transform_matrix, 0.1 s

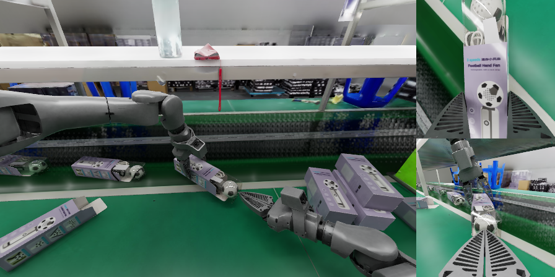R 289 -95 88, 67 69 -27, 71 -70 0, 0. L 440 79 87, 25 -22 -94, -72 60 -33, 91. Base. Camera -117 31 577, 85 0 -52, -1 -100 0
right matrix: 0.188 0.715 0.674 0.289 0.193 -0.700 0.688 -0.095 0.963 0.000 -0.269 0.088; gripper: 0.000
left matrix: -0.642 -0.724 0.250 0.440 -0.766 0.605 -0.217 0.079 0.006 -0.331 -0.944 0.087; gripper: 0.091
base: 0.000 0.000 0.000

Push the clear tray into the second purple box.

right matrix: 0.172 0.721 0.672 0.277 0.181 -0.693 0.698 -0.096 0.968 0.002 -0.249 0.088
left matrix: -0.659 -0.709 0.252 0.435 -0.752 0.619 -0.224 0.073 0.003 -0.338 -0.941 0.093; gripper: 0.078
